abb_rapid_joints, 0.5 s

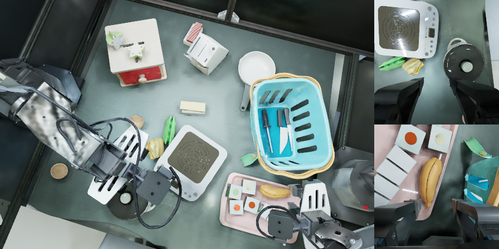R joints 46 -18 53 -25 62 40, -80 -285 75, 30 20 -93, 88 31 35, 42. L joints -19 0 15 0 65 -6, -125 112 158, -5 -14 -99, -97 24 2, 42. Camera -119 -10 719, 22 6 -97, 27 -96 1
T_ROB_R: MoveAbsJ [46.4,-18.0,53.4,-24.6,61.8,40.1], vmax, fine, tool0;
T_ROB_R: g_MoveTo 42.0;
T_ROB_L: MoveAbsJ [-19.2,0.2,14.6,-0.3,65.4,-6.0], vmax, fine, tool0;
T_ROB_L: g_MoveTo 42.3;

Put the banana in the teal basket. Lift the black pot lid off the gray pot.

T_ROB_R: MoveAbsJ [47.4,-16.5,56.3,-27.4,57.0,37.4], vmax, fine, tool0;
T_ROB_R: g_MoveTo 41.7;
T_ROB_L: MoveAbsJ [-25.2,4.9,11.1,0.6,67.9,-13.7], vmax, fine, tool0;
T_ROB_L: g_MoveTo 43.8;
